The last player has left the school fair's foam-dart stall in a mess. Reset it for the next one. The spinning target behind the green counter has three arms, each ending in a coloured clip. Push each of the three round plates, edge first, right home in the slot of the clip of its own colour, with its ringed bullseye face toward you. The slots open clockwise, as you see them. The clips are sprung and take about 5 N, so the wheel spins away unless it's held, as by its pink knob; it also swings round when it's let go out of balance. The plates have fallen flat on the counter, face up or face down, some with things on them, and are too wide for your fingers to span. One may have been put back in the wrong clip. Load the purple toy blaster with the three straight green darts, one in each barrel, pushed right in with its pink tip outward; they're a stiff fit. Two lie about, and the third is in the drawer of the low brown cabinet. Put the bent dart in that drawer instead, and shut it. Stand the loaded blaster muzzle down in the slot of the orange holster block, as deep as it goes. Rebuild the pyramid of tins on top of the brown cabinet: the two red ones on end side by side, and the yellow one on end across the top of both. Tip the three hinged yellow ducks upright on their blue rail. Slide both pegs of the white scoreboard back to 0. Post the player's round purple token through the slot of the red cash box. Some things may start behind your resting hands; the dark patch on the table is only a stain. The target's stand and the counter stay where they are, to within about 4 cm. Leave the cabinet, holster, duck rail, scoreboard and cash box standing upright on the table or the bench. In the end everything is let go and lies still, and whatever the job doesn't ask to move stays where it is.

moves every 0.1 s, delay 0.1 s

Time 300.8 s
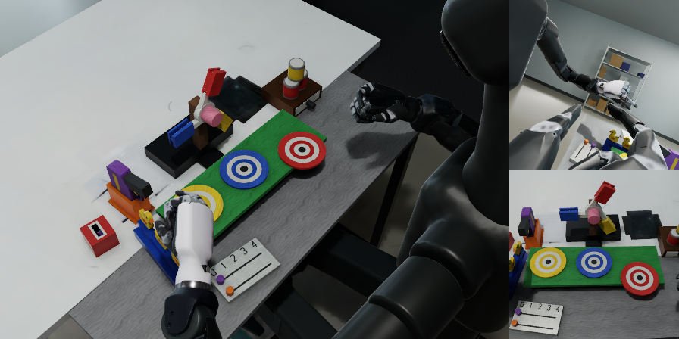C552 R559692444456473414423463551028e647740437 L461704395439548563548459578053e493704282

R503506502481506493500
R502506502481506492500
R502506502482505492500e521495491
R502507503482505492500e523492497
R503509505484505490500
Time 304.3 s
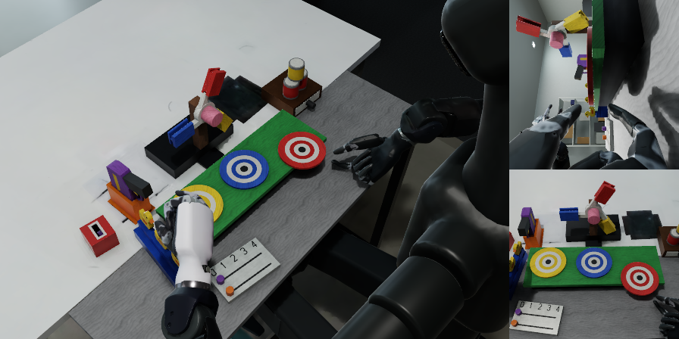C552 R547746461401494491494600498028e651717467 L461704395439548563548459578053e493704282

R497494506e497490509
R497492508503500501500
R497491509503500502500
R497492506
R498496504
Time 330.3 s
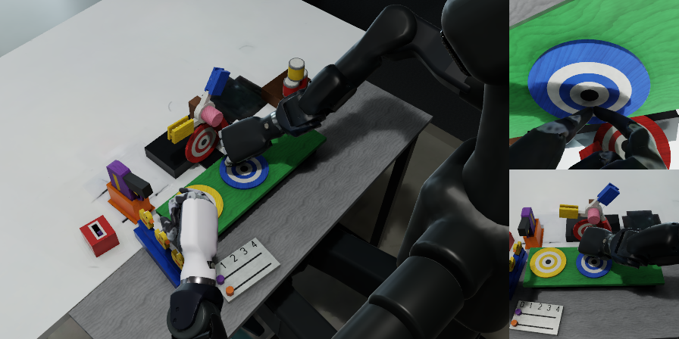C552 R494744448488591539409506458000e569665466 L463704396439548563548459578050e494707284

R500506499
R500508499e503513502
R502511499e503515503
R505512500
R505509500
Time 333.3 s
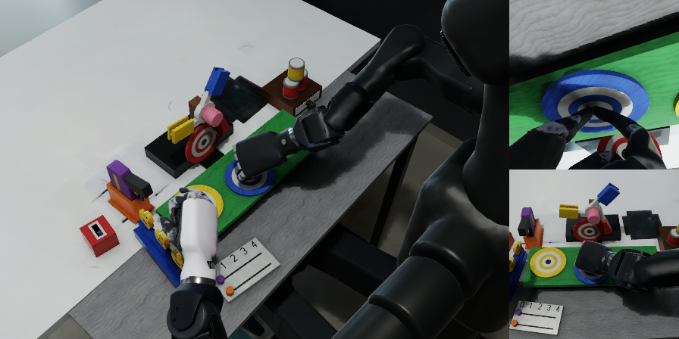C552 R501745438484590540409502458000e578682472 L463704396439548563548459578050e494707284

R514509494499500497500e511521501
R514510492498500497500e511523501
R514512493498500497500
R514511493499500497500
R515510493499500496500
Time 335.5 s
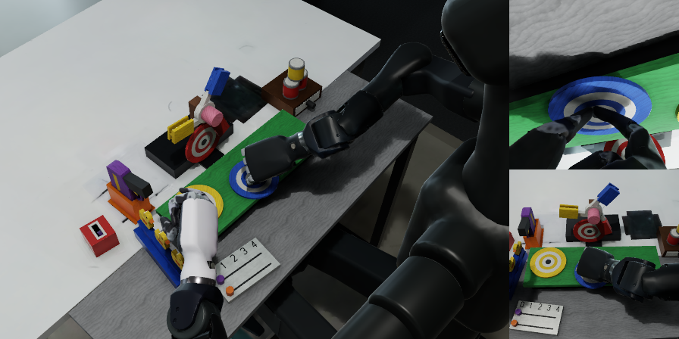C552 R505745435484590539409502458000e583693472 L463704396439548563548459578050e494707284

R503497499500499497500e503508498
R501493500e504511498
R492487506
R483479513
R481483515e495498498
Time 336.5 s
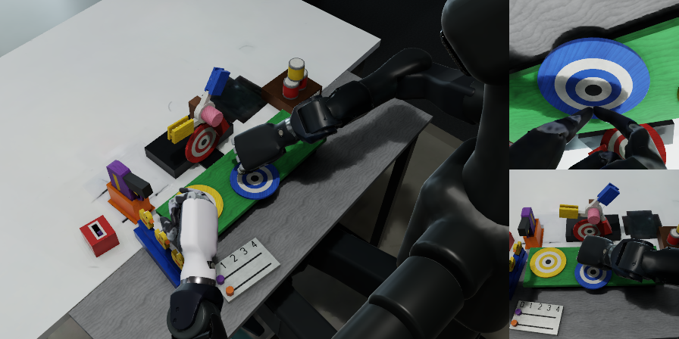C552 R501741440488591539409506458000e583695471 L463704396439548563548459578050e494707284

R493500503e499508496
R495499502e500507497
R498499499
hold
R498497500
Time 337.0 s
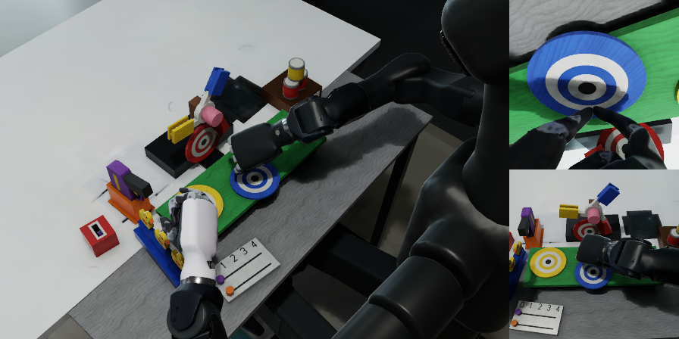C552 R499742441487591539410505458000e582697470 L463704396439548563548459578050e494707284

R498497500
R498497501
R499497501
R499498501
hold
R500504501
R500508500
R500510500
R500508499
R500507498
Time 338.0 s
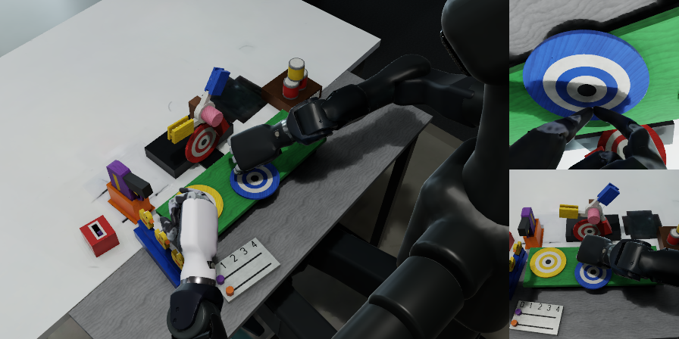C552 R499744442487591539409505458000e583698469 L463704396439548563548459578050e494707284

R500508499
R501510498
R502511499
R502511499e502511495
R503511499e502510495
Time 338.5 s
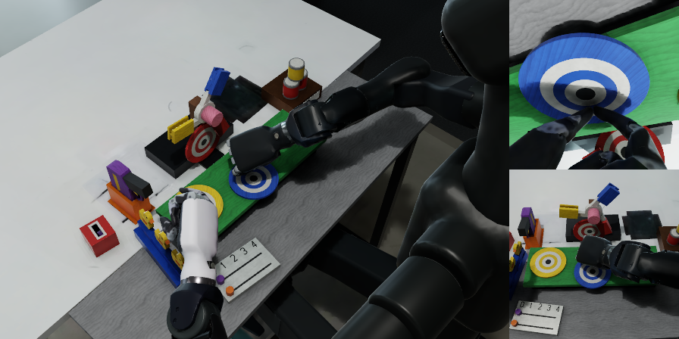C552 R497745442484591539410503457000e583699469 L463704396439548563548459578050e494707284

R505511497499501497500
R505510497499500497500
R505510498499500497500
R505510498
R505509498
R505509498
R505509498
R505509498
R505509498
R505509498
R505509498
R505509498
R508509495
R511509492
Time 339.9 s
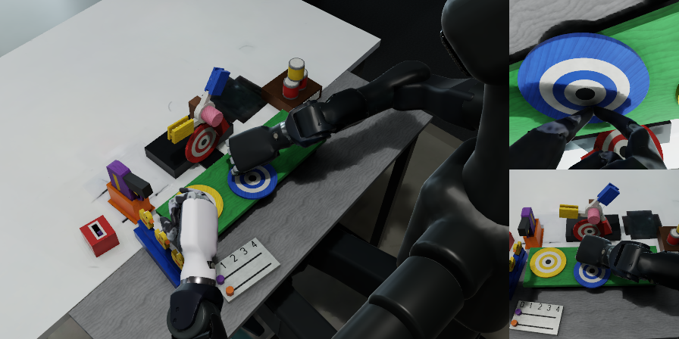C552 R497745442484591539409502458000e583701468 L463704396439548563548459578050e494707284

R514509490
R515510489499500497500
R512510492499500497500
R512510493499499497500
R513510492499499497500e506512497
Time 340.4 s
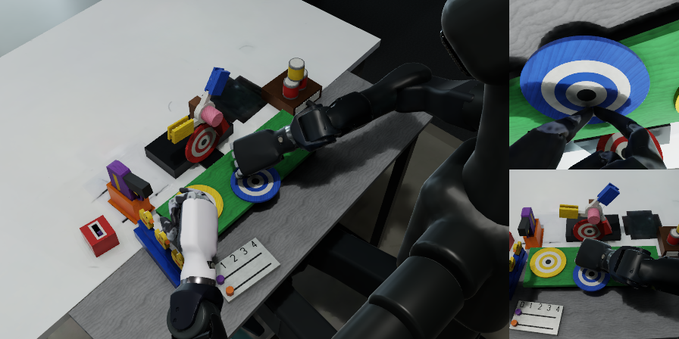C552 R499745439484591539409502458000e584702468 L463704396439548563548459578050e494707284

R513510492499500497500e507514496
R513510491499500497500
R513510490499499496500
R512510490499499496500
R510510493499499497500e504510496
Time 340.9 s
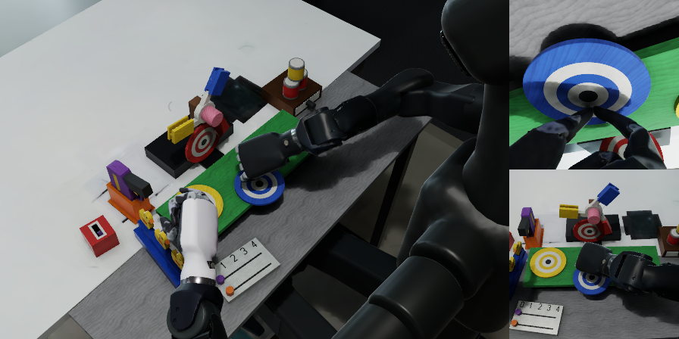C552 R502745437484590540409502458000e586705467 L463704396439548563548459578050e494707284

R508510494499500497500e504509496
R508510495499500497500
R507510495499499496500
R507510495499499496500
R507510495499499496500
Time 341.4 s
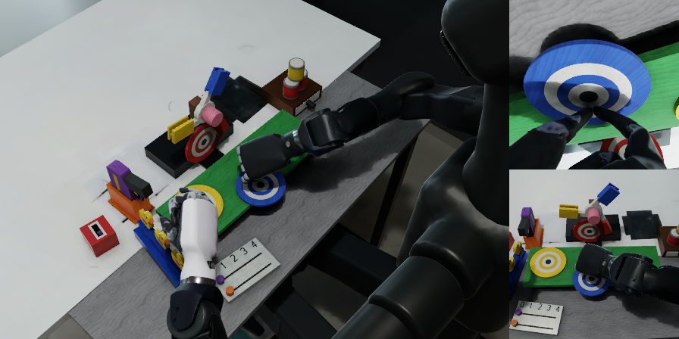C552 R502745437484590540409502458000e586707467 L463704396439548563548459578050e494707284

R507509496499499497500
R507509496499499497500
R506509496499499497500
R506509496499499497500
R507509496499499497500
R507509496499499497500
R506509496499499497500
R506509496499499497500
R506509496499499497500
R506509496499499497500
R505506497499499497500
R505503497499499497500
R504501498499499497500
R503498499500499497500
R501496500
R499493501e498500499
R503480498495498500500e503497504
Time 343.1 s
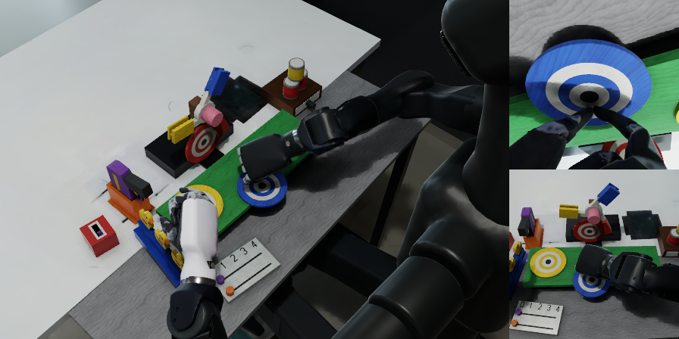C552 R503745436486591538410504458000e586706467 L463704396439548563548459578051e494707284

R506468494490497502500
R509465493486495504500
R513470496484494505500
R514473498483494505500
R516477498483495504500
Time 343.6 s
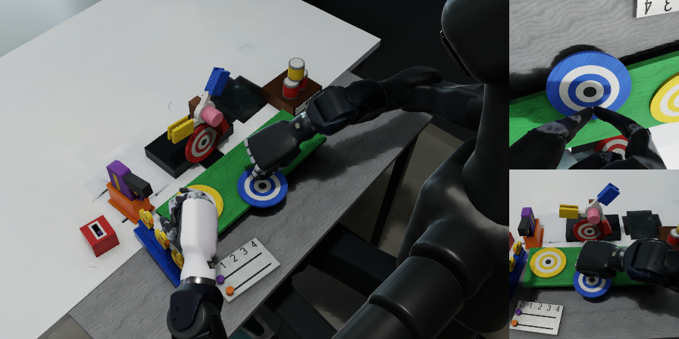C552 R508734430484597518414495450000e590705470 L463704396439548563548459578051e494707284

R516479498483495504535
R516479496482495504535
R516480497481495503522
R515481497481496503505
R513483498481497503500
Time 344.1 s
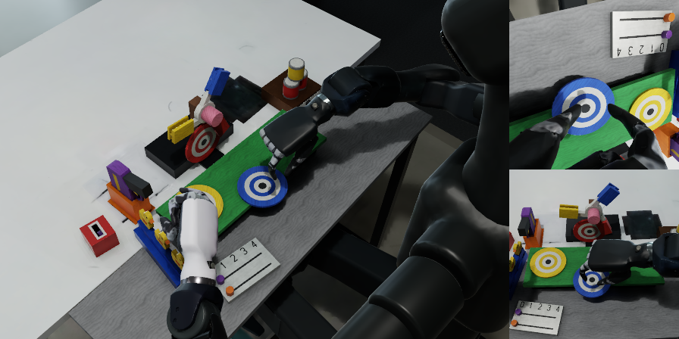C552 R517722424479596480422471444028e600707474 L463704396439548563548459578051e494707284

R512484498481498502500e518500506
R511485498481498501500e517500505
R511485500482499502500
R510486500481500501500
R510488499479500501500
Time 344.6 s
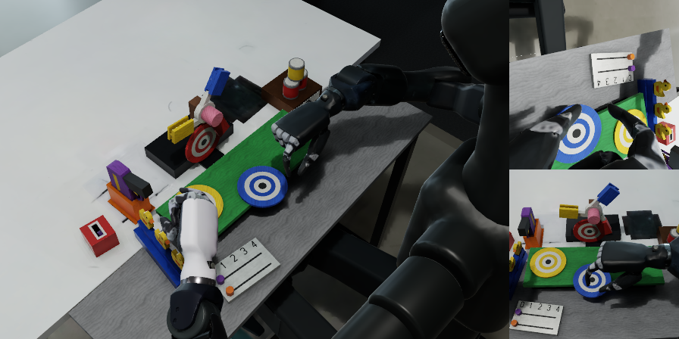C552 R523715421480585451426454451028e607709474 L463704396439548563548459578051e494707284

R508491499479500500500
R507492499479501499500
R507493498480501499500
R506492498479501499500
R506495496478501498500
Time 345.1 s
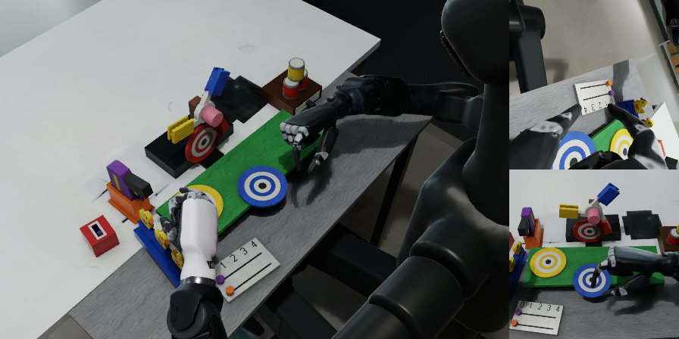C552 R528710420481562424426440469028e613716471 L463704396439548563548459578051e494707284

R507500490477501497500
R507501490478501496500
R506497496478503496500
R505496499479504495500e510524471
R504497499479504494500e510525467
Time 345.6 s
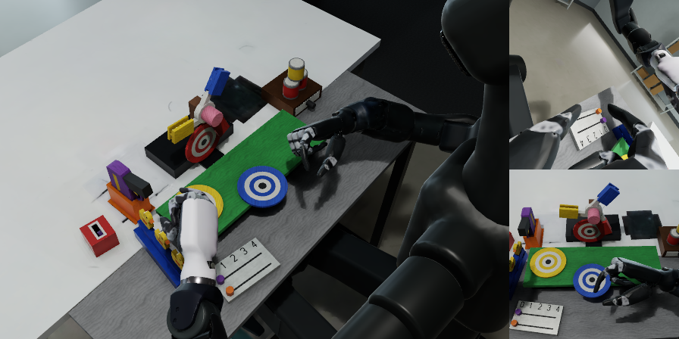C552 R532707419482530406422437495028e617730458 L463704396439548563548459578051e494707284

R505498495479503494500
R505501494479503494500
R505499498480505493500e513519467
R504500500480505492500e513519465
R504499498479505492500
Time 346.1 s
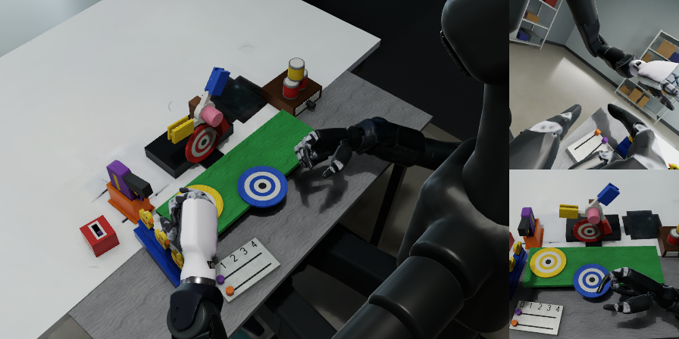C552 R534706419478500403416449519028e623739445 L463704396439548563548459578051e494707284

R503501498480505491500
R503501501481505491500
R504502502482505490500
R503503502482506489500
R503503502483506489500
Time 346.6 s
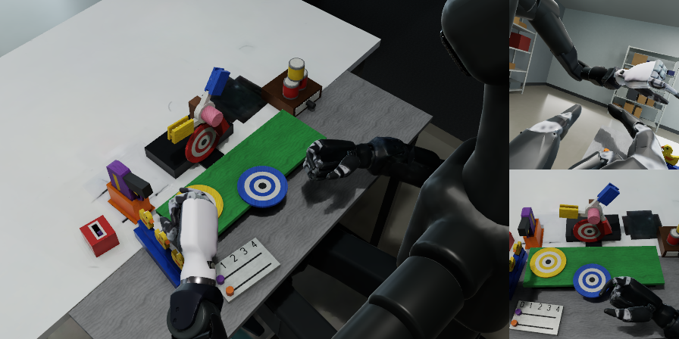C552 R535707419469473409412473538028e630745432 L463704396439548563548459578051e494707284

R503504503483505489500
R502504503484505488500
R501505504484505487500
R502504504485505487500
R501505505485505487500e514498502
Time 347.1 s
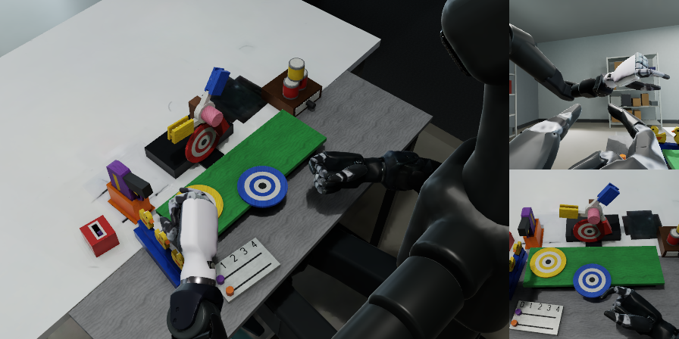C552 R535710420456456422412505547028e636747424 L463704396439548563548459578051e494707284

R501504504486505487500e514496508
R501508507489504485500
R501508511489504485500
R499509507489503485500e506493524
R498510508490502484500e504491532
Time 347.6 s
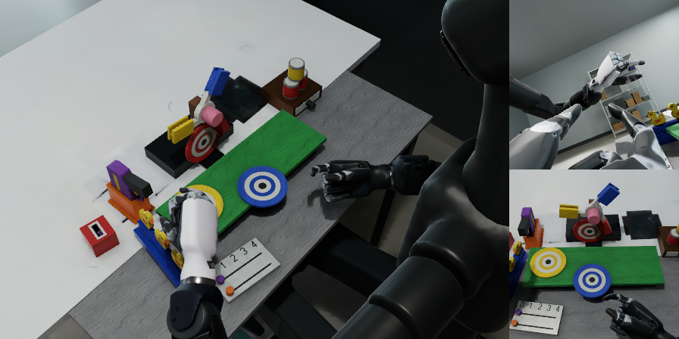C552 R534714422439450439421540546028e640746424 L463704396439548563548459578051e494707284

R497509514492502485500
R496508516493502485500
R494510512492500485500e491491531
R493510512492500485500
R492510516493500485500
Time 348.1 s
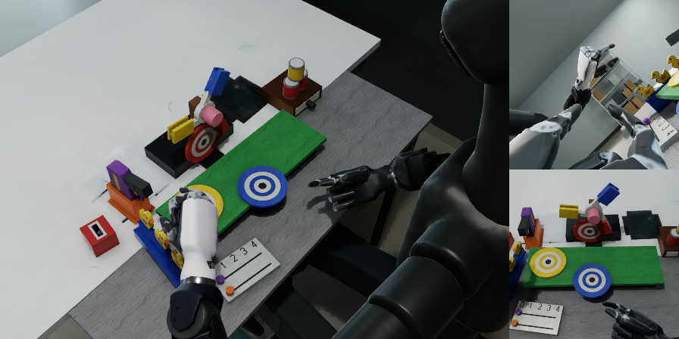C552 R532723424425458450438571534028e640743435 L463704396439548563548459578051e494707284

R491510516493500485500e485485537
R489511516493500485500e483481543
R489512521494500484500
R488511524495500485500
R487512520494499485500e479476539
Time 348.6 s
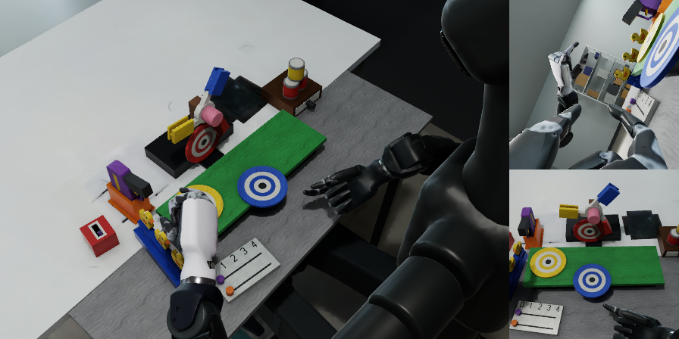C552 R529733428415472456462591517028e633737448 L463704396439548563548459578051e494707284

R487511519494499486500e480473540
R488507523497499488500
R489502524499500491500
R492499515501500496500e489479524
R493499511500500497500e491477525
